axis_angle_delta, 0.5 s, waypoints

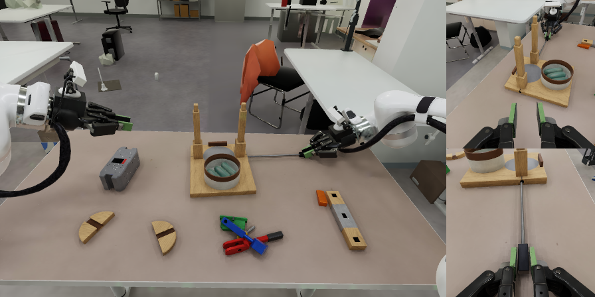R 618 -326 19, -9 88 -47, 100 9 -1, 15. L 472 239 220, 42 -80 -43, -89 -46 0, 31. Camera -78 -1 563, 79 -2 -61, -1 -100 3

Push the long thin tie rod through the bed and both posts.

right position: -0.3 3.5 0.2; rotation: -0.66 -0.37 -0.66 0.3; gripper: 0.0
left position: 0.0 0.0 0.0; gripper: 3.1
